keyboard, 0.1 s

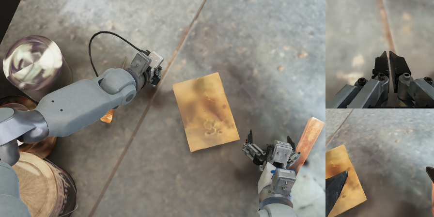R 291 1091 211, 14 57 81, 98 1 -18, 101. L -9 1281 469, 38 79 48, 78 0 -63, 5. Camera 1329, 0 97 25, 100 0 0

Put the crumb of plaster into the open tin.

L> r2 x5
